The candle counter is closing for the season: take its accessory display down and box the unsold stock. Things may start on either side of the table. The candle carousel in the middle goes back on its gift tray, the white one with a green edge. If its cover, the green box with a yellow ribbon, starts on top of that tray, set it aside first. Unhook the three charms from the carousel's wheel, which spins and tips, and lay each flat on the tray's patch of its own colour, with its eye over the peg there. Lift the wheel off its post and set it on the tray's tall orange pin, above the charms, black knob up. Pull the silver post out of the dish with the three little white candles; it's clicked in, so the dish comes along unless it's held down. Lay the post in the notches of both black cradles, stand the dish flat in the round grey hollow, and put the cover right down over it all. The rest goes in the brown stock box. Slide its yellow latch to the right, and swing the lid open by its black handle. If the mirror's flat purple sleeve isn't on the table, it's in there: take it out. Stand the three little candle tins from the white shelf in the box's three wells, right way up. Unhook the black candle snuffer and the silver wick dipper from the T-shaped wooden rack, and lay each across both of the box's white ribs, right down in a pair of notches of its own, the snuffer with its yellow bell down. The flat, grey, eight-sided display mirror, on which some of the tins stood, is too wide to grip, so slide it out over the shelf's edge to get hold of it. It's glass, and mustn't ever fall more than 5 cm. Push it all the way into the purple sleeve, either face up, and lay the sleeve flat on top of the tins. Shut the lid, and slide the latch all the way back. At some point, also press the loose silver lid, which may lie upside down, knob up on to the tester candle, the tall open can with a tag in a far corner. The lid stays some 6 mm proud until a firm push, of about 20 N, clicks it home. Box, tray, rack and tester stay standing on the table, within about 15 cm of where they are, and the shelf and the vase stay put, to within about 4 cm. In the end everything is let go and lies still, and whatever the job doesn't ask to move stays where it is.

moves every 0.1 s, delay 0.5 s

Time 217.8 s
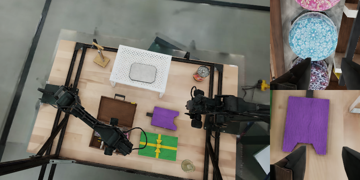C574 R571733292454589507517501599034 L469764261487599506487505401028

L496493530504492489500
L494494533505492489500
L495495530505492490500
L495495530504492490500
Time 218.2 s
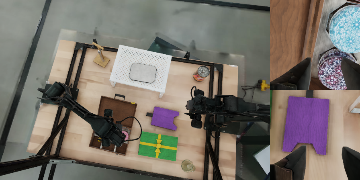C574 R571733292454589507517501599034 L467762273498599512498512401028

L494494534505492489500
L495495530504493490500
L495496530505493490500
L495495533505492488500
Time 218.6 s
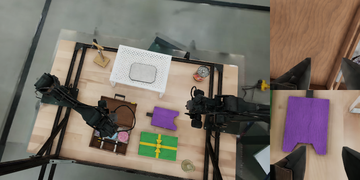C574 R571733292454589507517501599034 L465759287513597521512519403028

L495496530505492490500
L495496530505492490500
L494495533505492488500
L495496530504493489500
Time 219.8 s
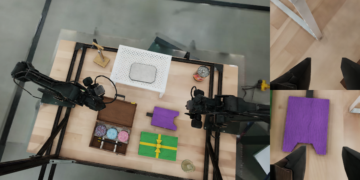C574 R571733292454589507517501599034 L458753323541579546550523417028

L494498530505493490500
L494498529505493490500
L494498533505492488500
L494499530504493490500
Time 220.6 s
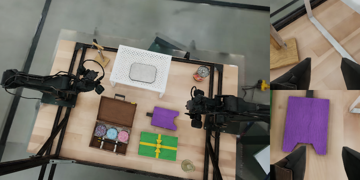C574 R571733292454589507517501599034 L453751350549556567574515434028

L498499512502497496500
L498499513502497495500
L497500514502497495500
L498499511502498496500
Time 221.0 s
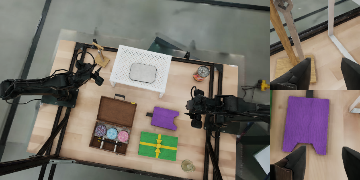C574 R571733292454589507517501599034 L451751360549546574580510441028

L498501509501498498500
L499501507501498498500
L499501505
L499500505501499498500
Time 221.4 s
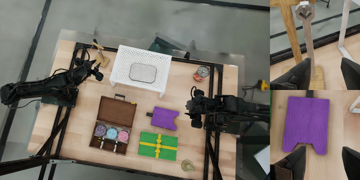C574 R571733292454589507517501599034 L450750367549539578584504446028

L499499506
L499500505501499498500
L499500504
L499500502
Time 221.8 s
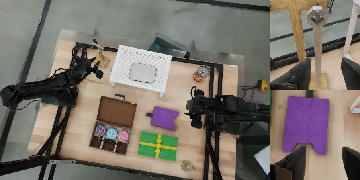C574 R571733292454589507517501599034 L449750370548536580585503448028

hold
hold
hold
hold
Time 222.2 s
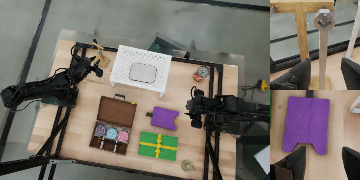C574 R571733292454589507517501599034 L449750372547534581586501449028

L504504505
L506506510500499500500
L506505511
L505504506
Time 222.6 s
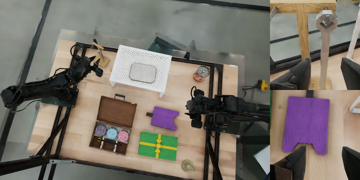C574 R571733292454589507517501599034 L449750372547534581586501449028

L504503505
L504502506
L504502505
L503502505
L503502504500500499500
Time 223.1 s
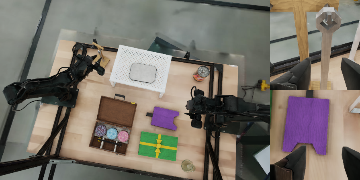C574 R571733292454589507517501599034 L450752375547534582587501450028

L503501504
L503501504
L502502503
hold
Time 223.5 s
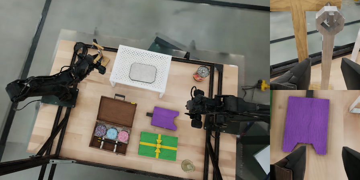C574 R571733292454589507517501599034 L452754377547534581587501450028

hold
hold
hold
L501499500
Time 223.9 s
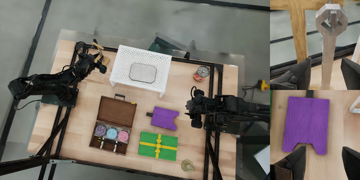C574 R571733292454589507517501599034 L453755379547534582587500450028

L501500500
L501500499500499500473
L500500500500499500473
L500500500500500500485
L500500500500500500493
L500500500500500500493
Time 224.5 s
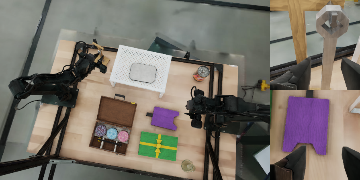C574 R571733292454589507517501599034 L453755379547534581587500450028

L500499500500500500493
L500498499
L499496498
L498497496
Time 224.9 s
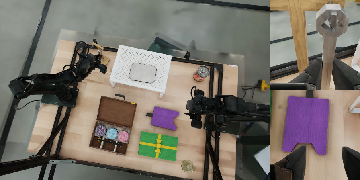C574 R571733292454589507517501599034 L453755379546534582587500451009

L496497495
L496499494
L496499494
L496498495
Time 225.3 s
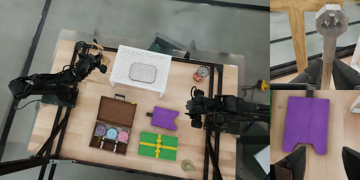C574 R571733292454589507517501599034 L453754379547534582587501450009

L496498494
L495495492
L493493490
L495495493
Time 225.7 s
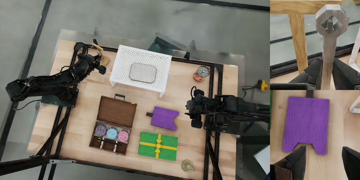C574 R571733292454589507517501599034 L452753376547534582587501450009

L498498498
hold
hold
hold
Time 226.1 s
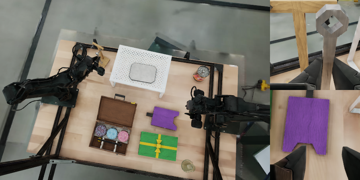C574 R571733292454589507517501599034 L450752374547534582587501450009

hold
L503497485498503505493
L505495470495507509493
L505495468495508510493
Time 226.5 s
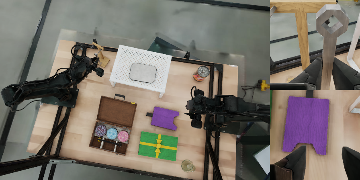C574 R571733292454589507517501599034 L449751373546534582587501450009

L504495470495507510493
L505494467495508511493
L505494468495507510493
L505494468495507510493
L505495466495508511493
L505496469496508510493
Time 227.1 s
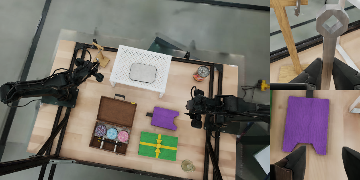C574 R571733292454589507517501599034 L452749361549545574581508442009

L505497469495507510493
L505497466495508510493
L505498468495508509493
L505500469495508510493
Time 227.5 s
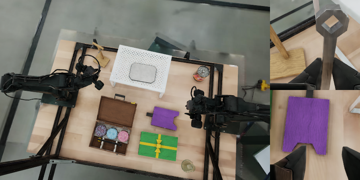C574 R571733292454589507517501599034 L454746347550558565572515432009

L505500466495508511493
L504500469496507510493
L504501469495507510493
L506502465495508511493
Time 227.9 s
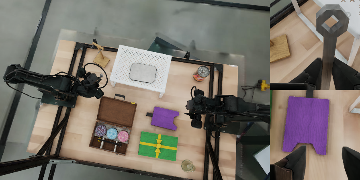C574 R571733292454589507517501599034 L456745334548568555562519424009

L505503468495508510493
L505503468495508510493
L505503466495508511493
L504503468496508510493
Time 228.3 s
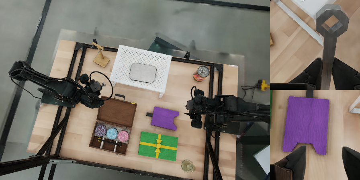C574 R571733292454589507517501599034 L458745322542578546551522417009

L504504469495508509493
L506505466494509510493
L505505468495508510493
L504506468496508510493
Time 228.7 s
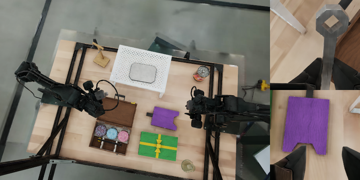C574 R571733292454589507517501599034 L460746310536586537540522411009

L505506466496508511493
L505506468495507510493
L504507468495508510493
L505509466495509510493
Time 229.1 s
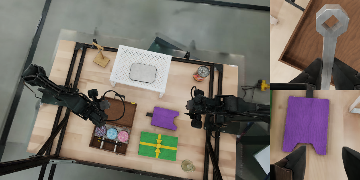C574 R571733292454589507517501599034 L462748295526593525525519405009

L504508468495508510493
L505510469495508510493
L505510467495508510493
L504511468496508510493
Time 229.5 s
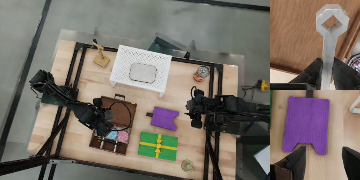C574 R571733292454589507517501599034 L464751284516597518514516402009

L504511467495508510493
L505512466495509510493
L505512468495509510493
L504513468495508510493
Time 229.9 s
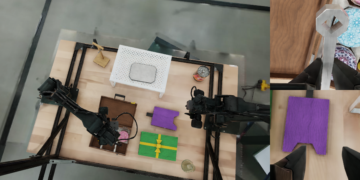C574 R571733292454589507517501599034 L466755269503600509500510400009

L503513470496507510493
L503512475497506508493
L503509481498505506493
L502510490500502504493
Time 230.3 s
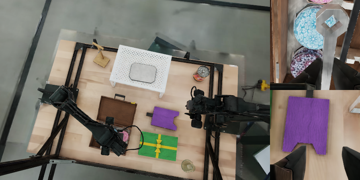C574 R571733292454589507517501599034 L468760256490599503487502401009

L501512496501501504493
L500512498501501503493
L500510498501500503493
L500508498
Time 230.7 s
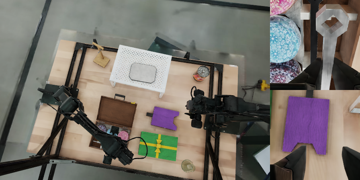C574 R571733292454589507517501599034 L470765246478598500479495402009

L500507498501500501493
L500506499
L500505499501501502493
L500505499
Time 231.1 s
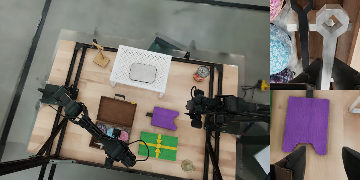C574 R571733292454589507517501599034 L470770244474597501479495402009

L501505499
L500503499
hold
hold
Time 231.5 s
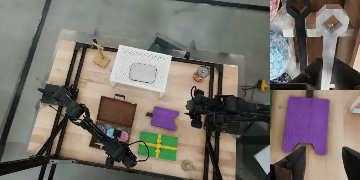C574 R571733292454589507517501599034 L470772244473596502479496402009

hold
hold
hold
hold
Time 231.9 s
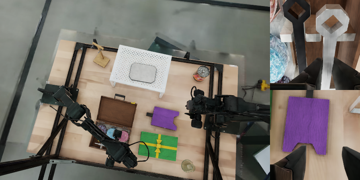C574 R571733292454589507517501599034 L470774244472596503478496402009

L500503500501500501493
L500505500502500502493
L500505500
L500503500
L501503500501500501493
L501504500
L500505500
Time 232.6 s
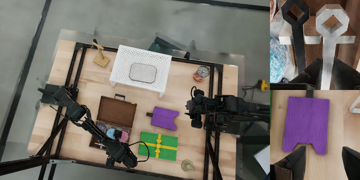C574 R571733292454589507517501599034 L470775244471596504478497402009

L499504500
L500503500501500500514
L501501501501500500507
hold
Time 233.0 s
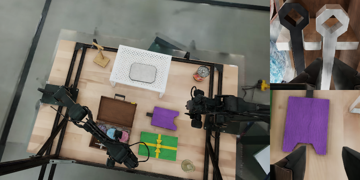C574 R571733292454589507517501599034 L470776244469595505478498402009

hold
hold
hold
hold
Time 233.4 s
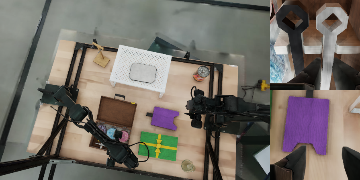C574 R571733292454589507517501599034 L470777244469595505478498402018

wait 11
R498500507506497503500 L500485501497500497500
R497499513511494505500 L500470503494500494500
R497499513511494504500 L500472502495500494500
R498500511510494503500 L502478513497500493535
R497500512510494504500 L504481524498499492535
R497500513511493504500 L505479529498499490523
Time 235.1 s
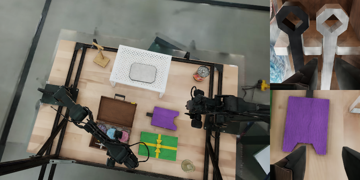C574 R571733293453588508516499599034 L470776244470595505478498403016

R498500513511494504500 L506481530498499490505
R498500513511494504500 L505482530498500490500
R497500513511494504500 L506481531498500489500
R498500508507496502500 L504488520499500493500
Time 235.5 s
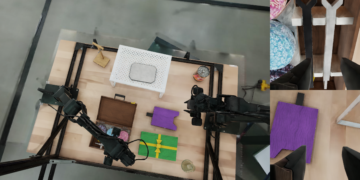C574 R569733298446583516507485599034 L471765249480598499478495403046

R498501507507496502500 L504489520499499493500
R498501510509495503500 L504487527499499492500
R497501512511493504500 L506484533499499490500
R498501507507495502500 L504490521499500493500
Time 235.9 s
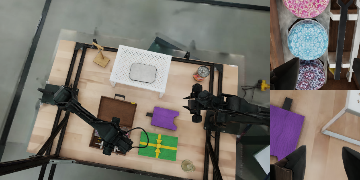C574 R568733304440576523500471596034 L473757261494600496478495403050

R498501507507496503500 L504492520499500493500
R497501510509495504500 L505490527499499491500
R497502513511494504500 L507487535498499488500
R498501508507496502500 L505492522499500492500
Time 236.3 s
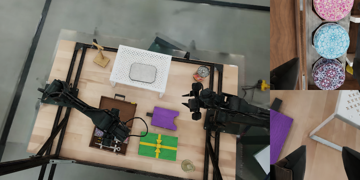C574 R567733307435571527495460591034 L475751271506600495479496402050

R499501508507496502500 L504493522499500493500
R498502509509494503500 L505491527499499491500
R497502512511493504500 L507490535498499489500
R498501507507496503500 L504494522499500493500
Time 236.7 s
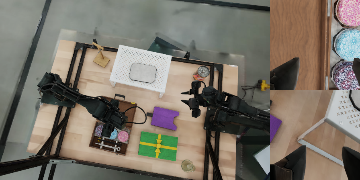C574 R566734310430565530492451587034 L477748280516599493479497402050

R498501508507496502500 L504495522499500493500
R497502510509495503500 L505493528498500490500
R497503513512493504500 L508492536498499488500
R498502507507496502500 L505495521499500492500
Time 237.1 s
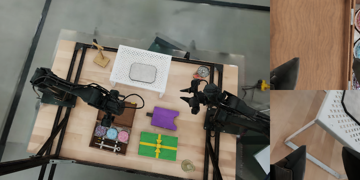C574 R565734314425558532488441580034 L479744291528596492479498402050

R498502507506496502500 L504496521499499493500
R498503510509495503500 L505496529499499490500
R498504512511493504500 L507495537498499488500
R498503507507495503500 L504497522499500492500
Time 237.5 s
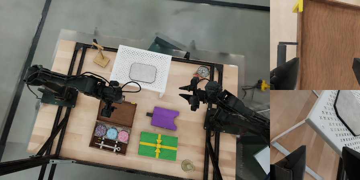C574 R564735318420551533486432572034 L482741302540591490480498402050

R498503507507496502500 L504499521499500493500
R497504510509495503500 L506498528498500490500
R497504512511494504500 L507498537498499488500
R498503507507496502500 L505499522499500492500
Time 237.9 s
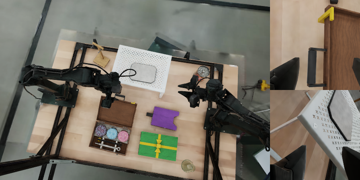C574 R563736323415542532484422561034 L484739315554584489481500402050

R498504507507496502500 L504502522499500493500
R497505510509494503500 L506503528498500490500
R497505512511493504500 L507503536498499488500
R498503507507496502500 L505502522499500492500
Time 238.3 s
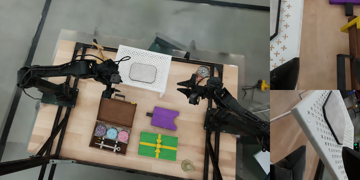C574 R562737326411534530485415550034 L486738327564576488482500402050

R499504507507496502500 L504503522499500493500
R498506509508495503500 L505503527499500491500
R498505510509494503500 L506504531498500490500
R498504507507495502500 L505503522499500492500
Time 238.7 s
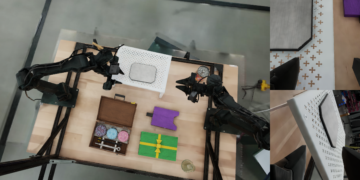C574 R561738329408528528485410541034 L488738336572568487482500402050

R498506510509494503500 L502502511499500496500
R497507512511494504500 L500501503
R498506510510494504500
R498504505505496502500
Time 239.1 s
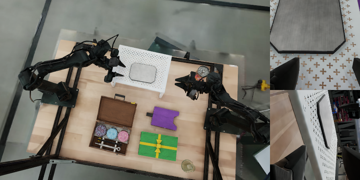C574 R560740333405521524487406530034 L490740347580558487483501401050

R499503505505497502500
R498504505505497502500
R499502506506497502500
R499503504504497501500
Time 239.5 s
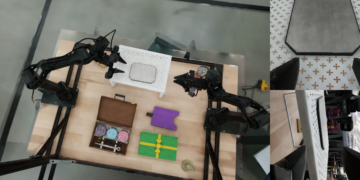C574 R559742337402512518491402515034 L491740351583554486484501401050

R499503504504497501500
R499502504504498501500
R499502504504498501500
R499502503503498501500
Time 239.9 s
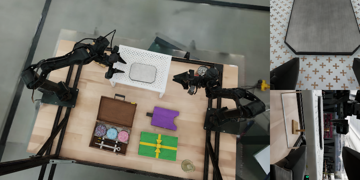C574 R558743339402509515493401510034 L491740351583554486484500401050

hold
hold
hold
hold
